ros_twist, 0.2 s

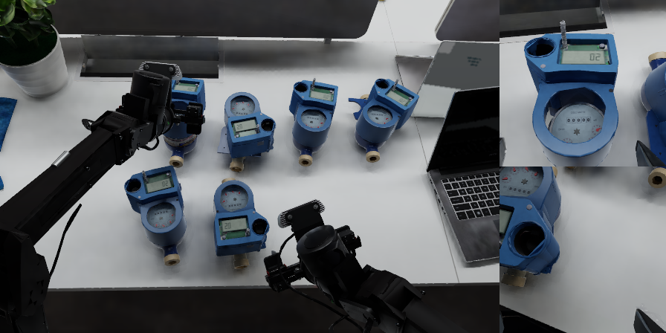R 253 -108 146, 59 27 -76, 41 -91 0, 87. L 530 153 164, 73 -8 -68, -9 -100 1, 87. Camera -1 0 871, 50 -2 -87, 3 -100 4

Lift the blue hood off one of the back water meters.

right_twist: {linear: {x: 0.000, y: 0.000, z: 0.000}, angular: {x: 0.00, y: 0.00, z: 0.00}}
right_gripper: {position: 0.088}
left_twist: {linear: {x: 0.037, y: -0.015, z: -0.115}, angular: {x: -0.01, y: -0.04, z: 0.00}}
left_gripper: {position: 0.088}
